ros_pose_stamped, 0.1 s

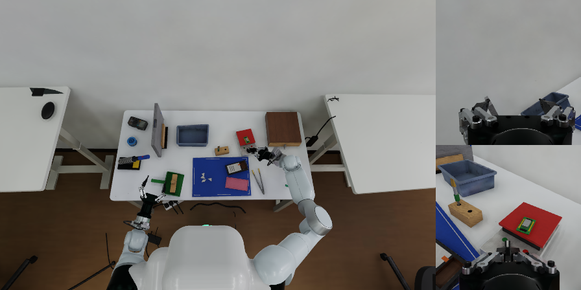R 633 -276 37, 52 62 -58, 76 -64 0, 10. L 410 231 212, 96 -26 5, -22 -87 -45, 83. Camera 77 -47 1375, 40 -2 -91, -3 -100 2
right_pose: {position: {x: 0.6327, y: -0.2760, z: 0.0373}, orientation: {x: -0.807, y: -0.375, z: -0.413, w: 0.192}}
right_gripper: {position: 0.0100}
left_pose: {position: {x: 0.4100, y: 0.2313, z: 0.2123}, orientation: {x: -0.644, y: 0.248, z: -0.720, w: 0.072}}
left_gripper: {position: 0.0834}

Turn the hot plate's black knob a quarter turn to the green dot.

right_pose: {position: {x: 0.6372, y: -0.2787, z: 0.0383}, orientation: {x: -0.781, y: -0.426, z: -0.400, w: 0.218}}
right_gripper: {position: 0.0000}
